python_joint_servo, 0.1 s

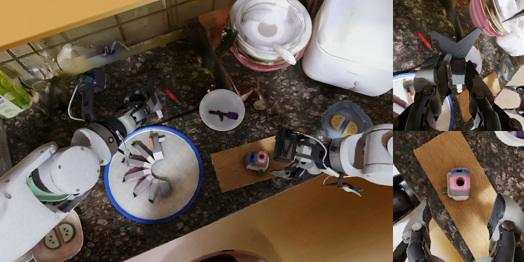R joints 45 12 -56 -126 -24 -24 36, 336 -254 100, 39 54 -74, 82 -57 1, 79. L joints -8 -51 15 -97 -46 12 -4, 541 -4 204, 54 -69 -48, -33 -70 64, 16. Camera 238 -5 812, 31 -12 -94, -35 -94 0
right.servo_j([0.790, 0.209, -0.976, -2.204, -0.423, -0.418, 0.634])
right.gripper.move(0.079)
left.servo_j([-0.146, -0.886, 0.261, -1.685, -0.795, 0.203, -0.071])
left.gripper.move(0.016)

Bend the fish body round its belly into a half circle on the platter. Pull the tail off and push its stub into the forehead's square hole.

right.servo_j([0.790, 0.209, -0.975, -2.204, -0.423, -0.419, 0.635])
right.gripper.move(0.077)
left.servo_j([-0.145, -0.884, 0.262, -1.687, -0.794, 0.205, -0.070])
left.gripper.move(0.000)
